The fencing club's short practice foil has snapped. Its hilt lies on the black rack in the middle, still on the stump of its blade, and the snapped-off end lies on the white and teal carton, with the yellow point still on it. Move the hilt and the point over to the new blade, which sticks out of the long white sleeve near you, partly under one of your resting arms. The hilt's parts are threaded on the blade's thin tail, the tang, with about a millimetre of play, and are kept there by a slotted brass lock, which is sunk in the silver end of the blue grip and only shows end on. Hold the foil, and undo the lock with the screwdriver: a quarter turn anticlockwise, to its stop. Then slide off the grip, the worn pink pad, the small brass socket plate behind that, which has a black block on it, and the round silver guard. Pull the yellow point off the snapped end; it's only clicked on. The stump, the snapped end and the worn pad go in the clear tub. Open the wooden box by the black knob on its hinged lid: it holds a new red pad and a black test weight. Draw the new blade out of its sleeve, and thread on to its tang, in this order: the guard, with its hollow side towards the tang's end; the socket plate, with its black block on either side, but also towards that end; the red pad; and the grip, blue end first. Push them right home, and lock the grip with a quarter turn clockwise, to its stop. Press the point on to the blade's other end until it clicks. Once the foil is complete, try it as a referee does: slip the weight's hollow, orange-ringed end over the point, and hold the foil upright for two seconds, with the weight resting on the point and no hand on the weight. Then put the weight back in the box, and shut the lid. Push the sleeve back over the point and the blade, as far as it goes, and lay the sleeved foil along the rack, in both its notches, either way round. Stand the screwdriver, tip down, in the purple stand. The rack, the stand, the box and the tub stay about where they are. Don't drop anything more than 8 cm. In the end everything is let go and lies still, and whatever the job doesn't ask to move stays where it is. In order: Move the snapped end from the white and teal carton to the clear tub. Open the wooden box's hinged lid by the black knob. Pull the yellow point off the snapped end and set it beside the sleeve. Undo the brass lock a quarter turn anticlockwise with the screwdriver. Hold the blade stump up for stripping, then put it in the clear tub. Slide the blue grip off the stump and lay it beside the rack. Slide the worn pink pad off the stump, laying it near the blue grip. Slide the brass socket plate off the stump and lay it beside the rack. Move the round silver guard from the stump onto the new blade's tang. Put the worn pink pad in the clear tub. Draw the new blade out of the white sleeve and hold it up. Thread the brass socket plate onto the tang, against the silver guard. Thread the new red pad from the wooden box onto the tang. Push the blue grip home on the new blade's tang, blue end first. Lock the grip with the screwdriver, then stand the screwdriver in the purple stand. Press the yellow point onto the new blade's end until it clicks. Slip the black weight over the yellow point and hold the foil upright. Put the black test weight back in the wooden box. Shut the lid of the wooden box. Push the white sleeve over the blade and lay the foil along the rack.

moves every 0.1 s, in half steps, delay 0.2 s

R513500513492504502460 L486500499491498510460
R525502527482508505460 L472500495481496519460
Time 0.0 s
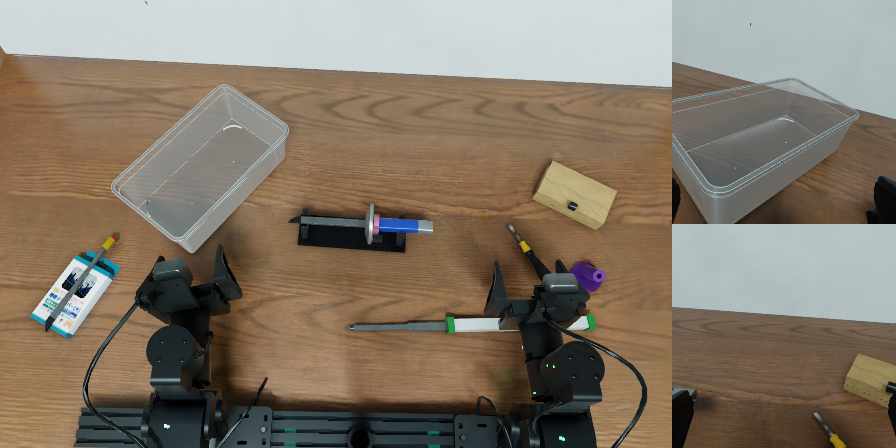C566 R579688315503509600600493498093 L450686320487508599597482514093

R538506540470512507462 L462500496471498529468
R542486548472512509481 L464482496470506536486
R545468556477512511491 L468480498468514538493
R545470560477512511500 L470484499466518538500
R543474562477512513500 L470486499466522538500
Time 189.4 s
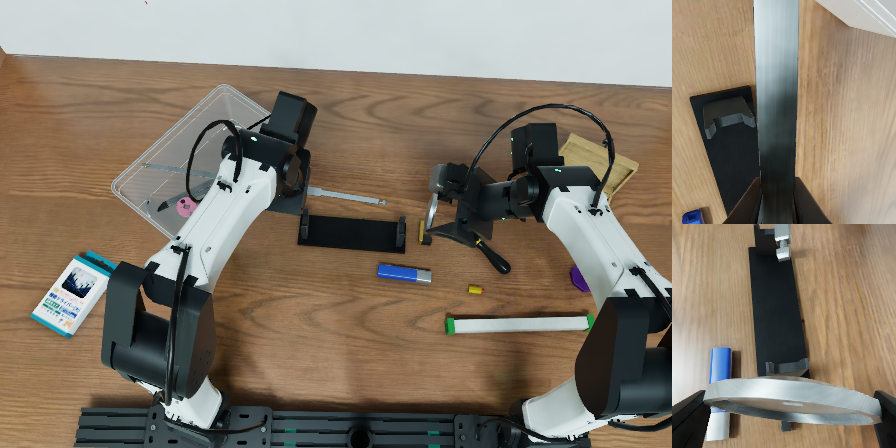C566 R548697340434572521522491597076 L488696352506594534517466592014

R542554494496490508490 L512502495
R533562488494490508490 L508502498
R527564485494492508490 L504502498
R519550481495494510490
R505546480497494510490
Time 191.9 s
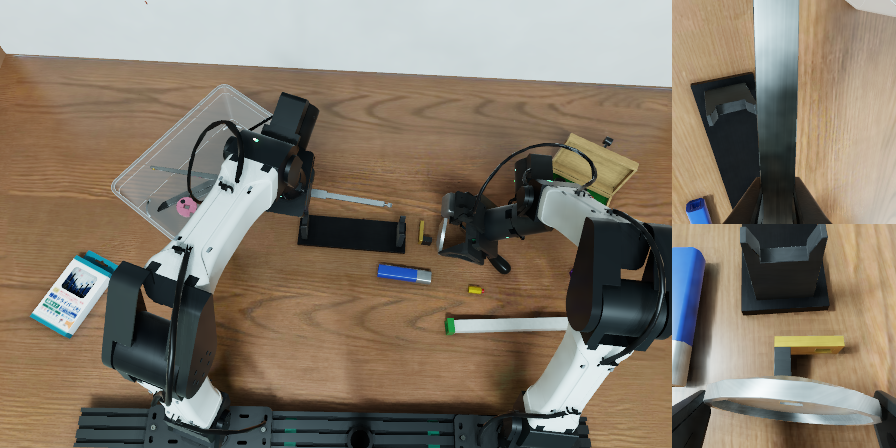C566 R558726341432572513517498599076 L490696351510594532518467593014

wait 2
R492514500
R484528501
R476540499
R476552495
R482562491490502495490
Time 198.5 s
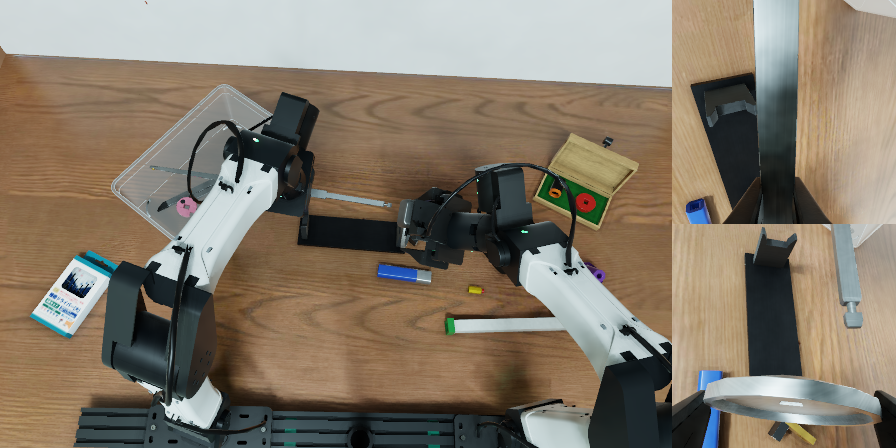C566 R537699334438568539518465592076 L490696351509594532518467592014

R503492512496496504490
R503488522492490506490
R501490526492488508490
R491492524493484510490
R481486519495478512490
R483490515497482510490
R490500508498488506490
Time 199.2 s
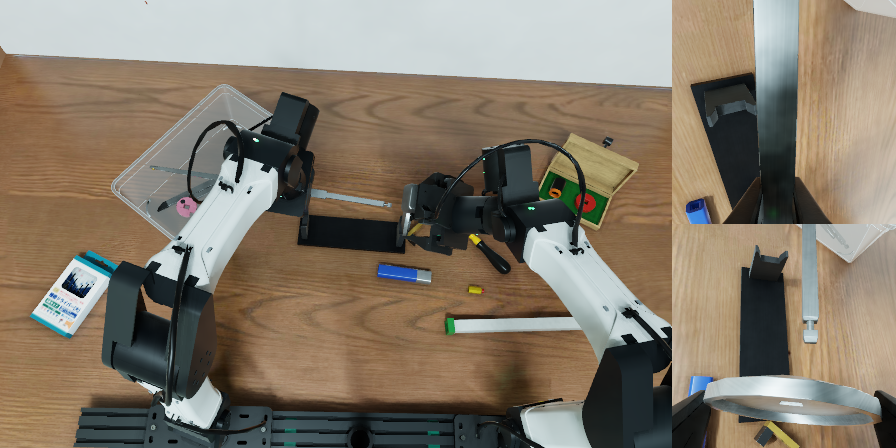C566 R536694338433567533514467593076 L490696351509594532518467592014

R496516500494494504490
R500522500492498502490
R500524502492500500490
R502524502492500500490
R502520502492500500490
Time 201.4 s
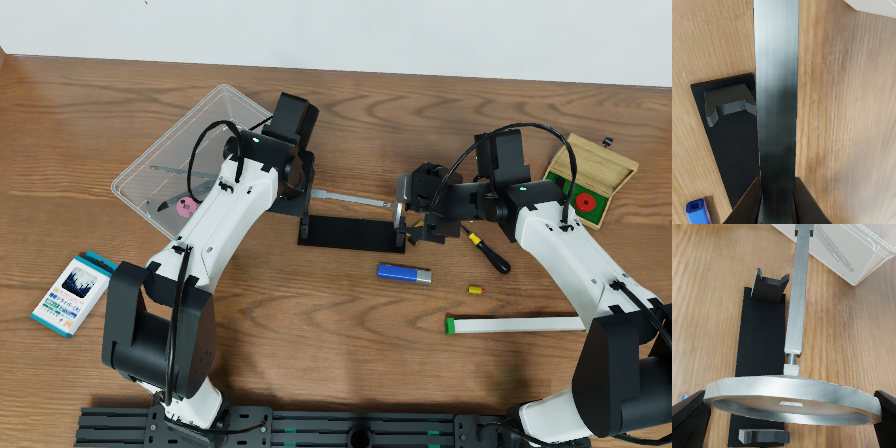C566 R533694341428564528509469595076 L490696351509594532518467592014

hold
hold
hold
R496500502
R492500502
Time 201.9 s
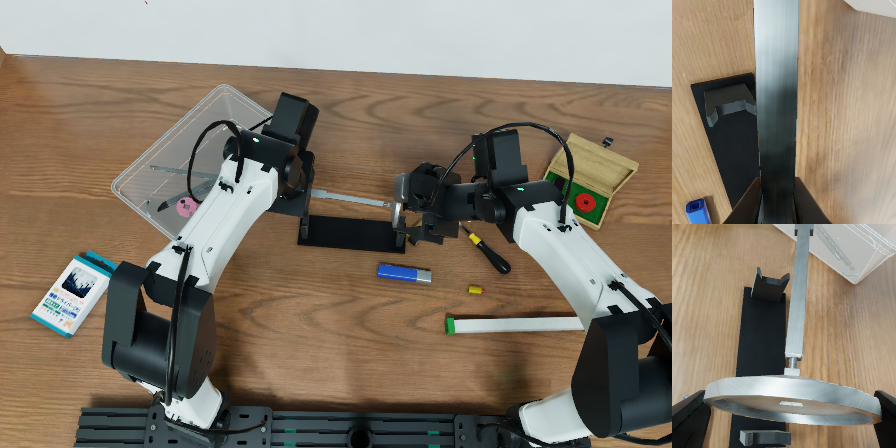C566 R532694341429565528510470595076 L490696351509594532518467592014

R494500500
hold
hold
hold
hold
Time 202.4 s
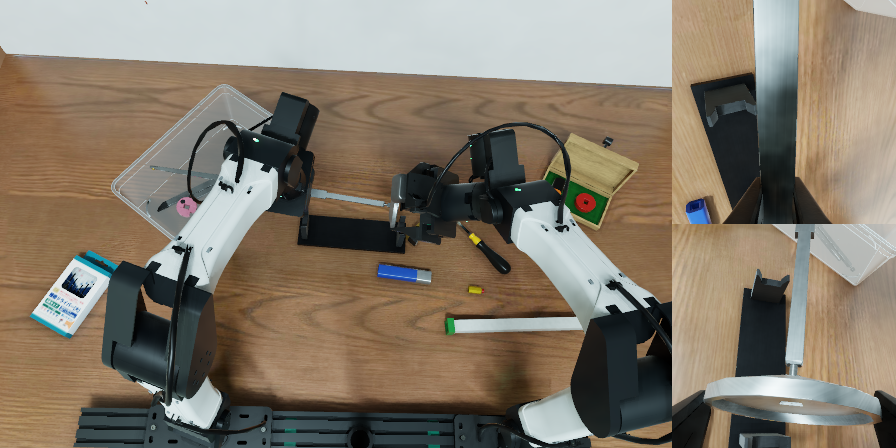C566 R531694341429565528509470595076 L490696351509594532518467592014

hold
R494500502
R488500503
R488500503
R488500503
R486500505
R488500505
R494502502
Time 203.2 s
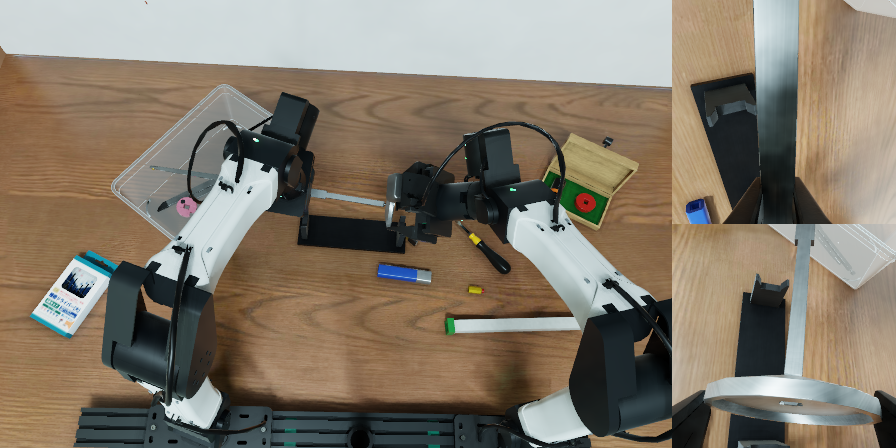C566 R529694342429565528509469595076 L490696351509594532518467592014

hold
hold
hold
R484502505
R468502508
R452502510
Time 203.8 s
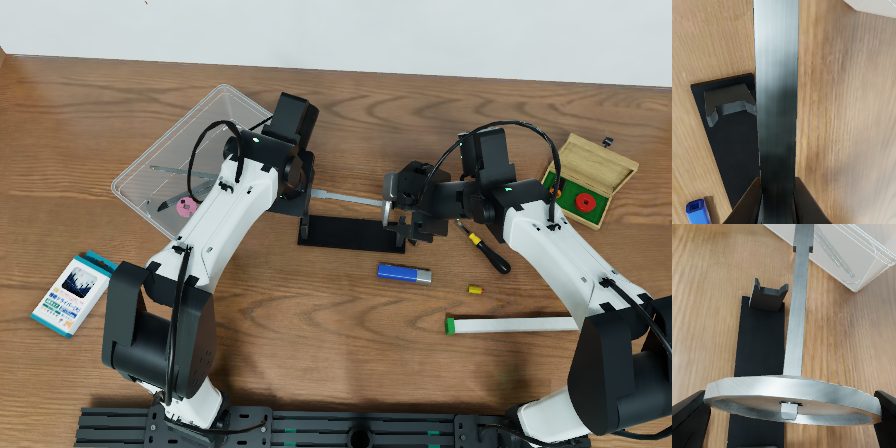C566 R528694342429565528509469595076 L490696351509594532518467592014

R445502513
R443502513
R443504513
R449502513
R453502512
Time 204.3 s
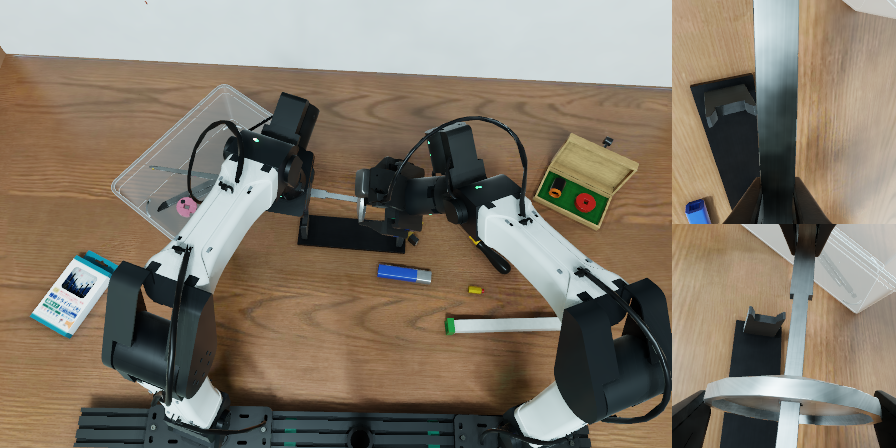C566 R517695344429565527508468595076 L490696351509594532518466592014

R472502509
R488500505
R500500504500504500517
R502500502502502502517
R502500500500502500515
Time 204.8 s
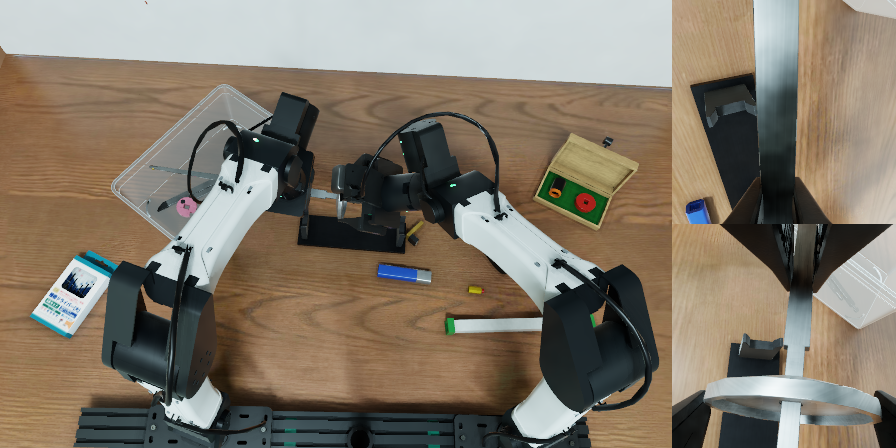C566 R509695346429565528509469595077 L490696351509594532518466592014

R504506496
R504506496
R504504496
R521494487
R539482476
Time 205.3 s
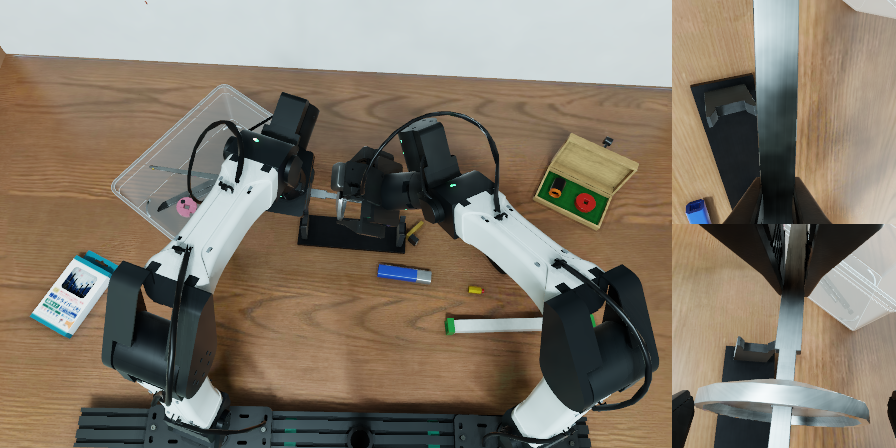C566 R509694347429564529510468594092 L490696351509594532518466592014

R562452465500506500500
R580424458502510502500
R582424466500520506500
R579442474496528506500
R575490476484534507500
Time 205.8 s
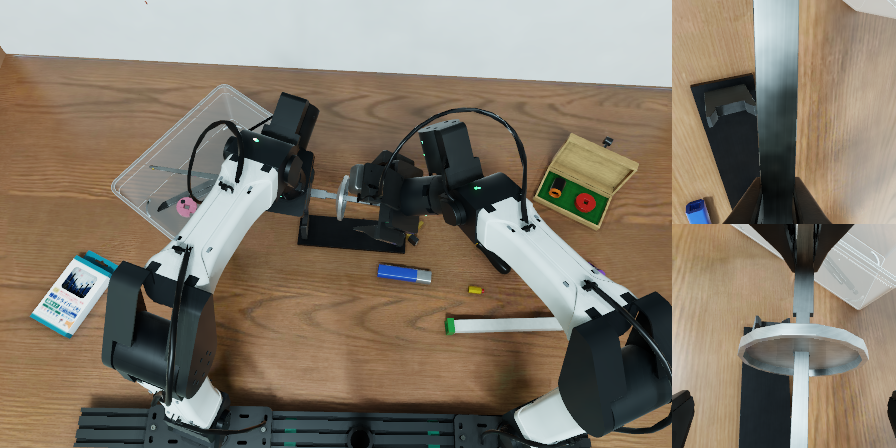C566 R518688341432567530514472595092 L490696351509594532518466592014

R575522480478540505500
R577546482476544505460
R577554486478548505460
R575558486480548505460
R573564486480546503474
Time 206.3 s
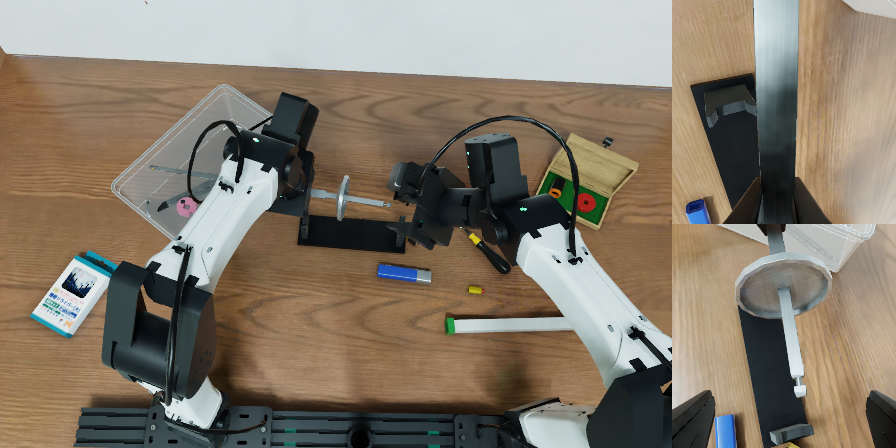C566 R531687337437567539536481591062 L490696351509594532518466592014

R556552489486536503485
R552558489486532503500
R550564490486530503500
R553576487484532501500
R541556488488524501500
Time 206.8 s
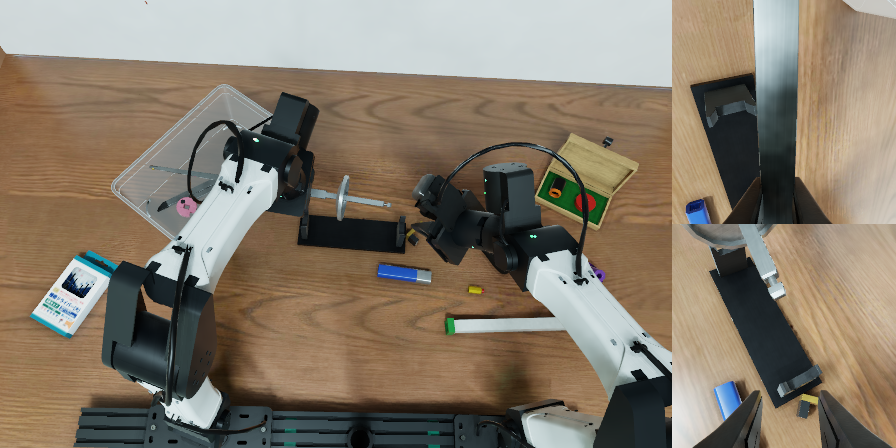C566 R541698335446571546557491582027 L490696351509594532518466592014

R536564490488520501500
R534574492490520500500
R535588488486520501500
R531578482484518499500
R520564493490514500500
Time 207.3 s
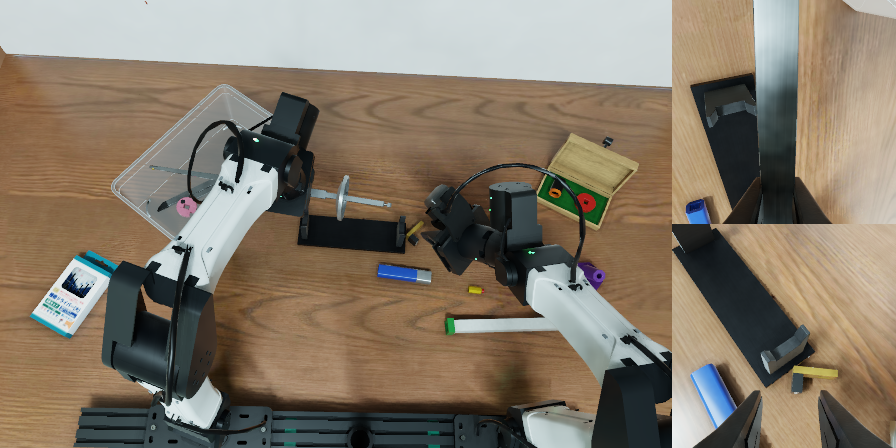C566 R547709335451572550568495573027 L490696351509594532518466592014

R510552503494510500500
R506554502494508500500
R506552496492506498500
R506544496494506498500
R504540494494504498500
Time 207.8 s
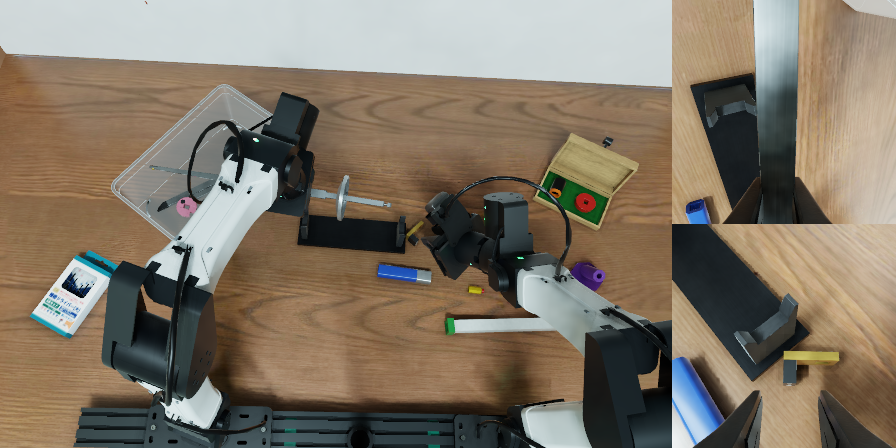C566 R549718337454572551572497569027 L490696351509594532518466592014

R500538492494502498500
R498536490494500498500
R498536490
R500532492
R501528488
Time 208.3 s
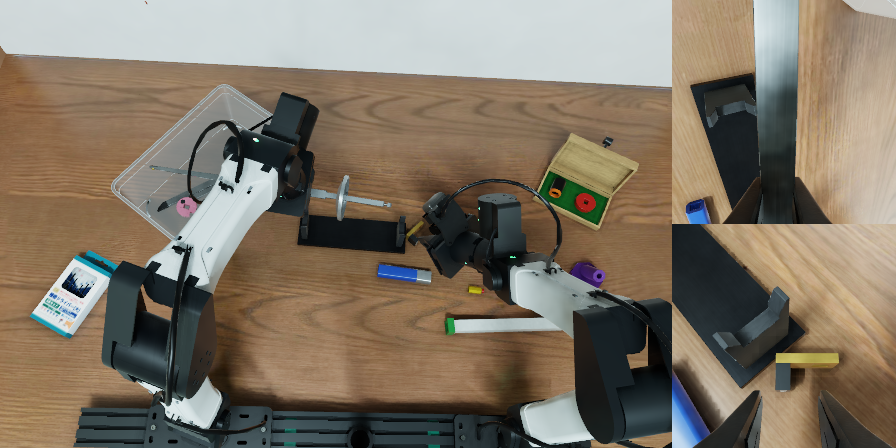C566 R548722339455573552573497568027 L490696351509594532518466592014

R501522486
R501518488
R501518486
R503518486
R503518486
R501516488
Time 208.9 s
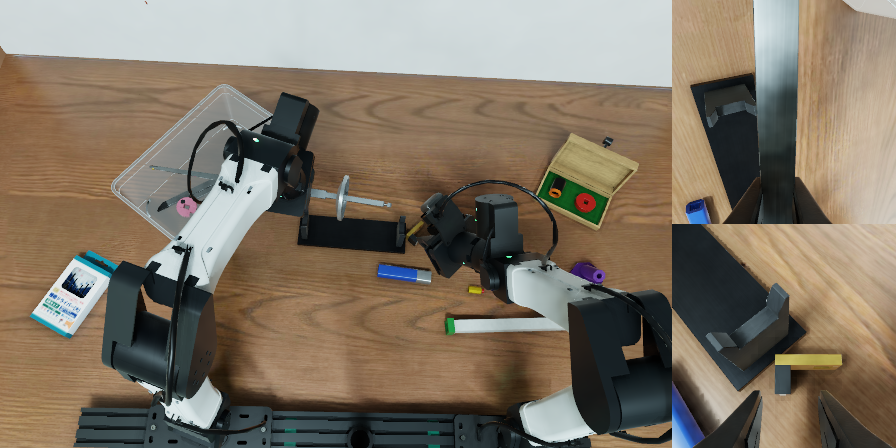C566 R548723339455573552574498568027 L490696351509594532518466592014

R502510492
R500504496
hold
hold
hold
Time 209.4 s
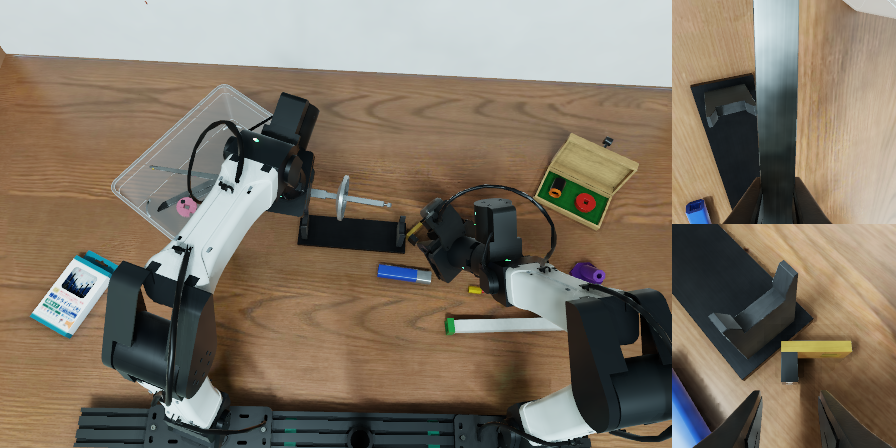C566 R548725338456574550574498568027 L490696351509594532518466592014

R496512506
R491524510
R492524506
R492522506
R495516512
R493518512500500500500
R495514512
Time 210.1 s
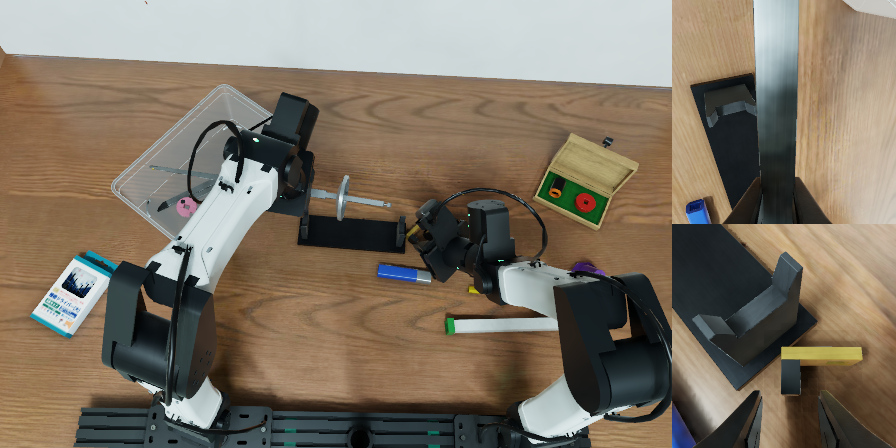C566 R547729339455574550573498568027 L490696351509594532518466592014

R495510512
R495508512
R495510510
R495510510
R496506508
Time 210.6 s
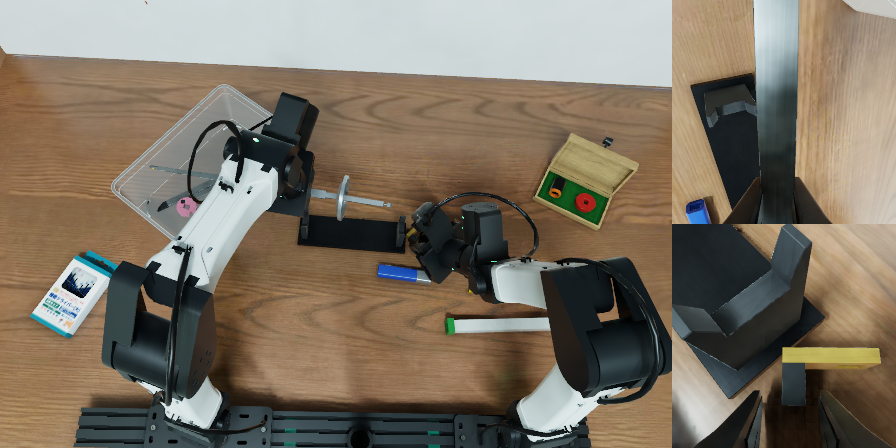C566 R546733340455574550573498568027 L490696351509594532518466592014

R498500506
R500500504
R500500504
R500500504
R498500504
R500500504
R500500504
R500500504
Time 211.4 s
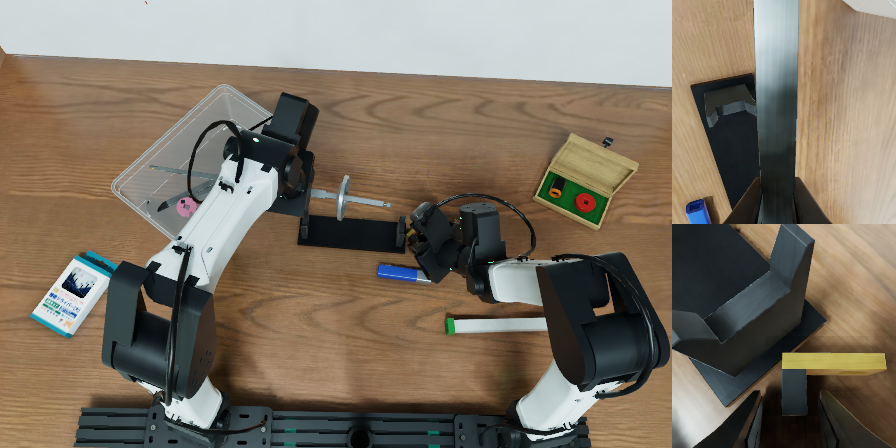C566 R545734340455574550573498568027 L490696351509594532518466592014

R500500504
R500500504
R500500504
hold
hold
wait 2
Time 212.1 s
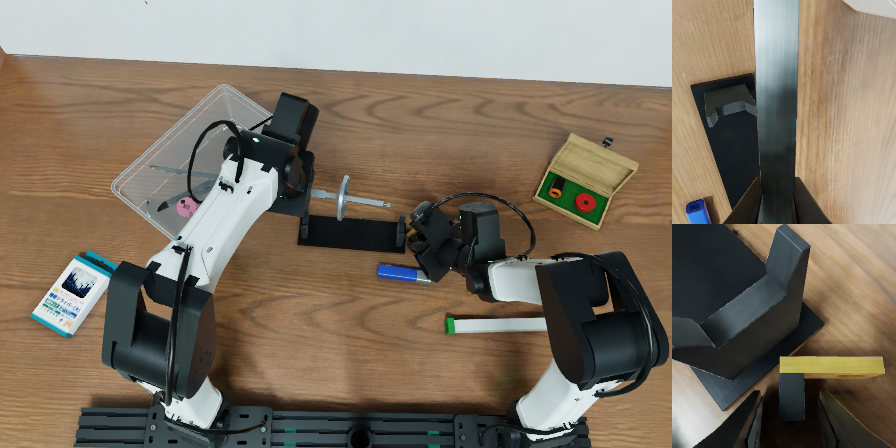C566 R545734341455574550573498568027 L490696351509594532518466592014

R500500500500500500473
R500500500500500500473
R500500500500500500491
R500500500500500500491
R500500500500500500491
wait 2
R508472504502502500491
R516442507504502500491
R522402505508500500491
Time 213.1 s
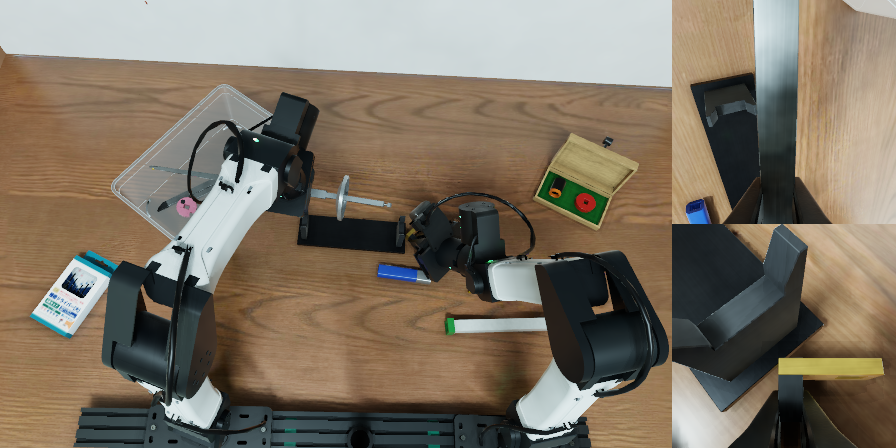C566 R545734341455574550573498568010 L490696351509594532518467592014

R523362511516494499491
R513348521532480496491
R501358520542466494491
R492388504540456492491
R488406493536450490491
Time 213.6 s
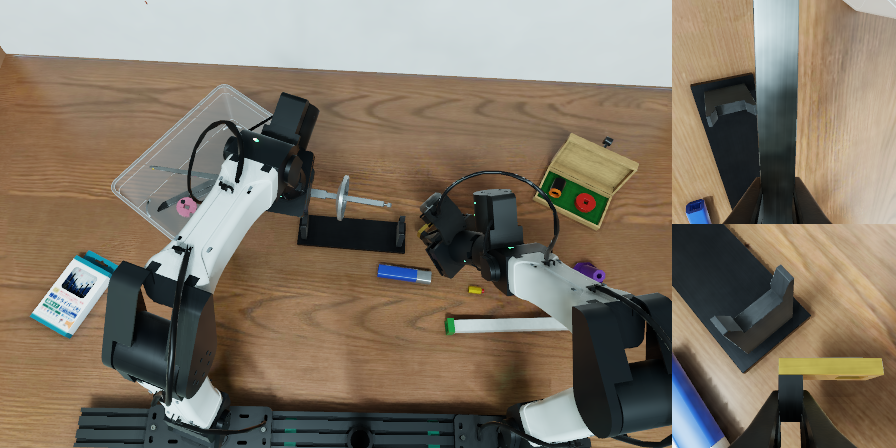C566 R549721338458578546571497570010 L490696351509594532518467592014

R486404493538446490491
R486398495542446490491
R486396495544444490491
R486398493544444490491
R472410497540450492491
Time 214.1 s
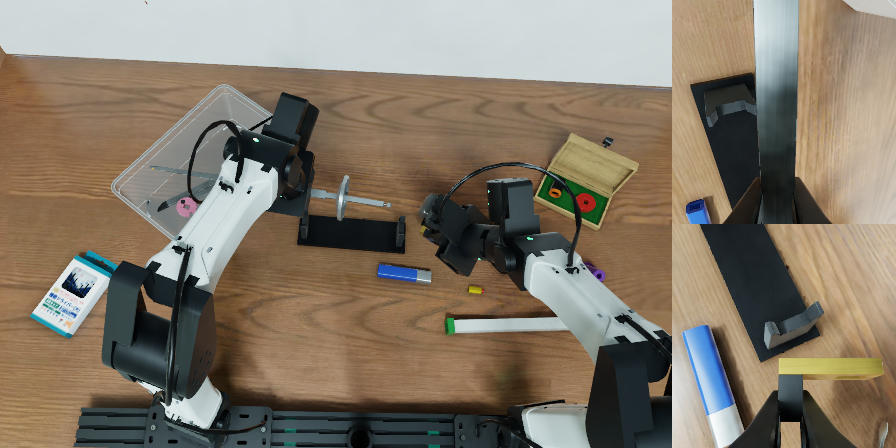C566 R548710334452578541548484586010 L490696351509594532518467592014

R462420502538458496491
R458430502530466499491
R460440496524472501491
R464448502520480505491
R470456503516488507491
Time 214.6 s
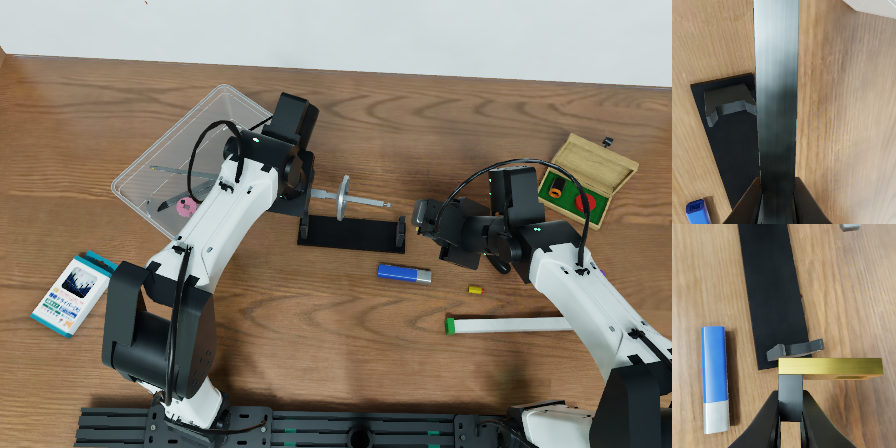C566 R545702333448576538524470592010 L490696351509594532518467592014

R470462505512490507491
R470464509512492507491
R473466513512494507491
R473472513510496507491
R479476511506498506491
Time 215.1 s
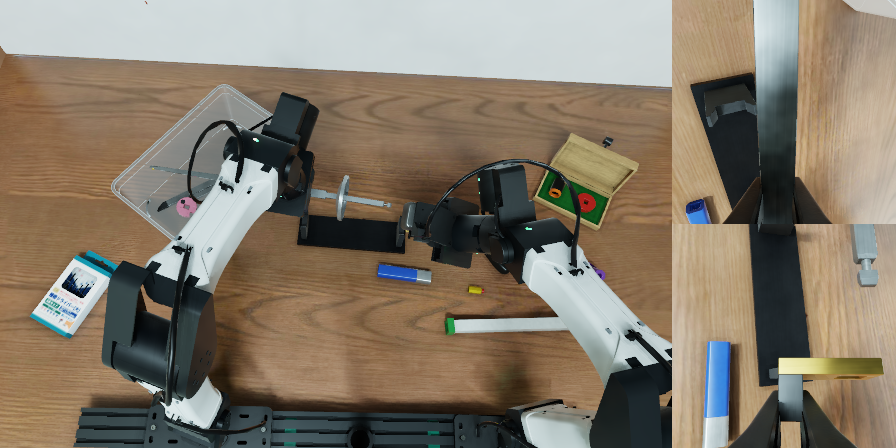C566 R541700333446575537518467593010 L490696351509594532518467592014

R485474511506500506491
R491472510506500506491
R493472510506500506491
R490474508506500506491
R492474508506500506491
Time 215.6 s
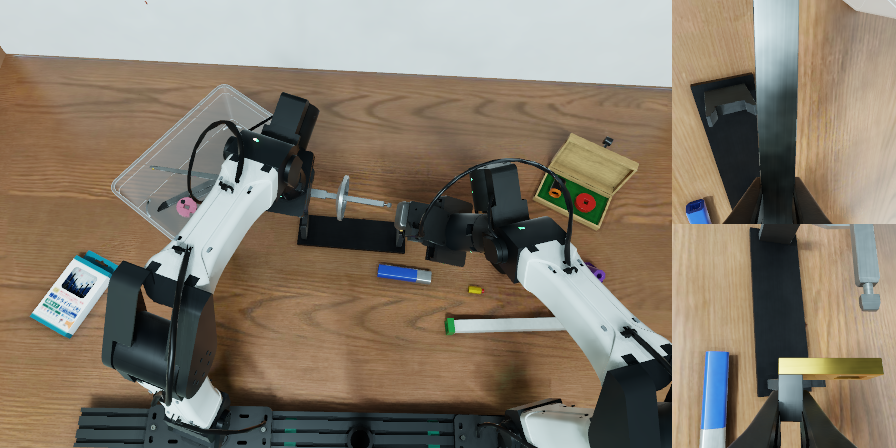C566 R539700333445575537517466593010 L490696351509594532518467592014

R492478504506500506491
R494482504506500506491
R496484500504498504491
R496488498
R496488498
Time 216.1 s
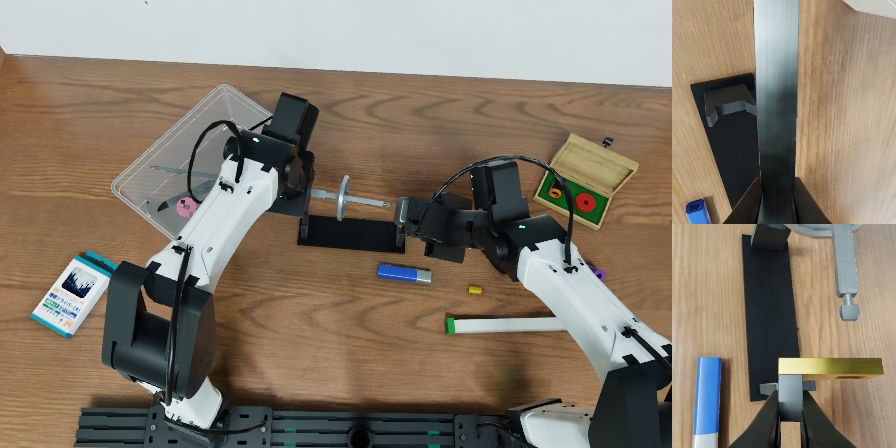C566 R538699335445574539518465592010 L490696351509594532518467592014

R498490496
R498492498
R498496498
hold
hold
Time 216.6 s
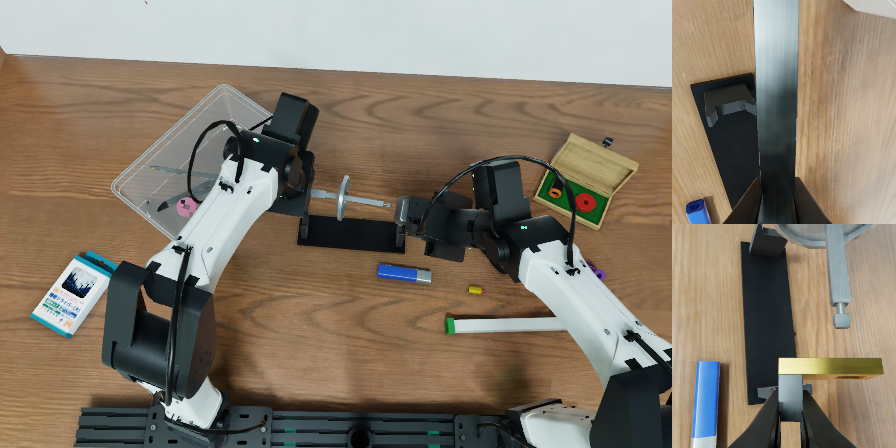C566 R537697335444573540518464592010 L490696351509594532518467592014

hold
R494500498
R488500499
R486500499
R488502503
R488502507
R489502511
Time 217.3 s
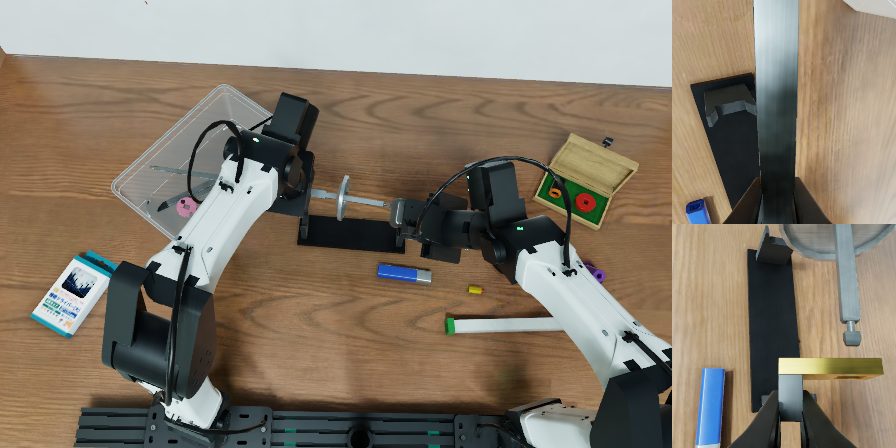C566 R535697334442572538516464592010 L490696351509594532518467592014

R495504512500506498491
R501508512500508498491
R500508510500506498491
R502508508
R502510506
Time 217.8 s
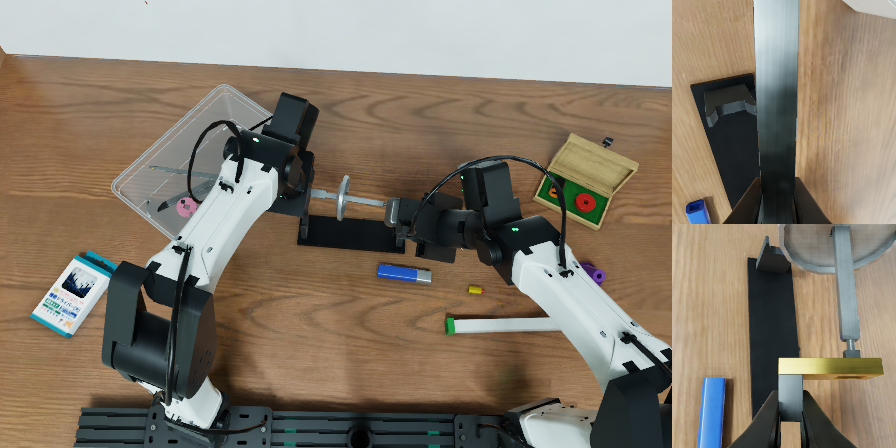C566 R533696334442572539516464592010 L490696351509594532518466592014

R502510508
R500510506
R502510504
R502510502
R500510502
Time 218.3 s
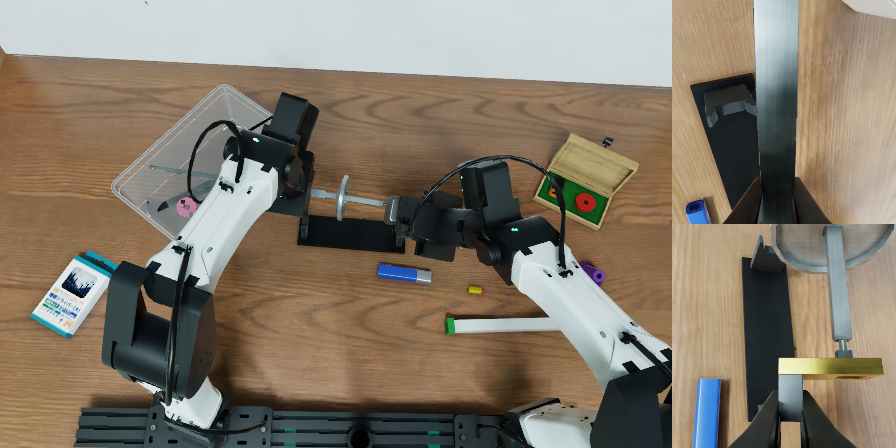C566 R533696335443572540518463591010 L490696351509594532518466592014

R500506500
R502504500
hold
hold
R498502500
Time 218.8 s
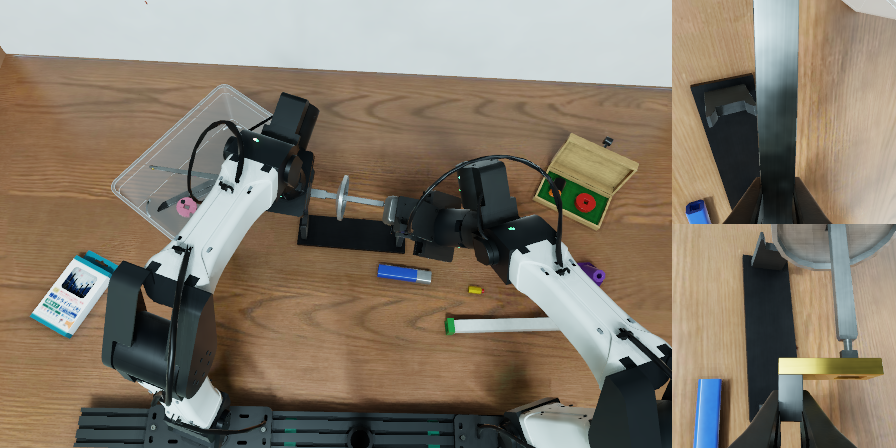C566 R533697335443572539518464592010 L490696351509594532518466592014

R496502502
R496502502
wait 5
R492498502
R486498503
R488498503
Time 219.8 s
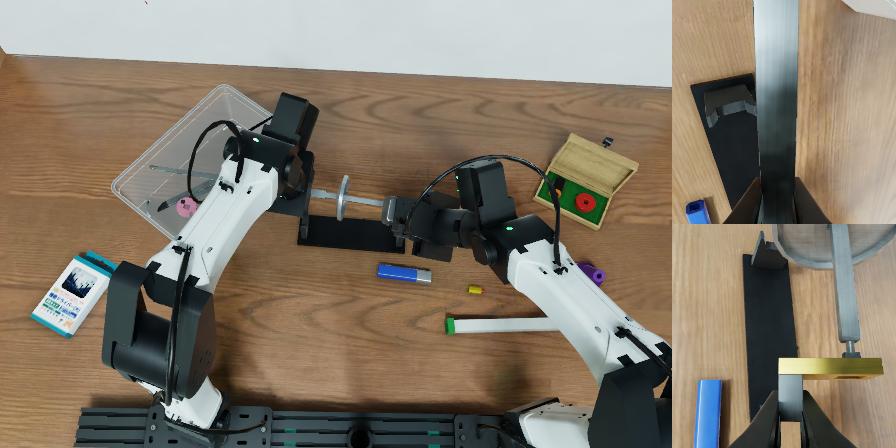C566 R533698335444573539518464592010 L490696351509594532518466592014

R490500502
R488500503
R490498502
R494498502
hold
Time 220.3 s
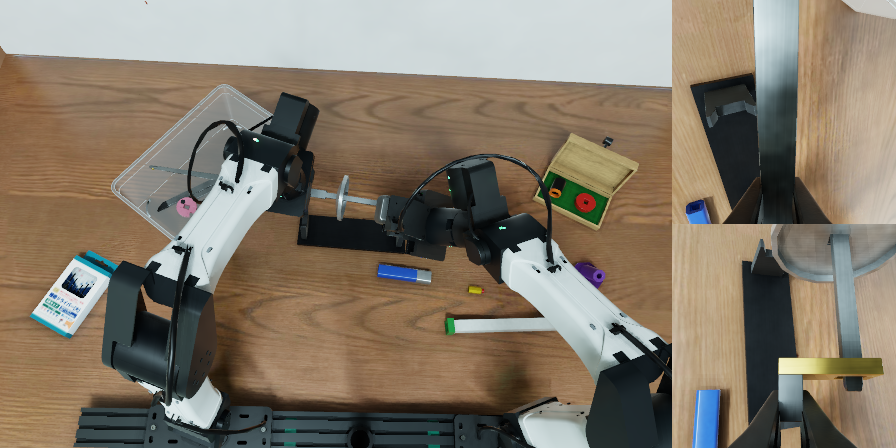C566 R530698335444573539518464592010 L490696351509594532518466592014

hold
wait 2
R486500503
R474500505
R458500508
R452500510
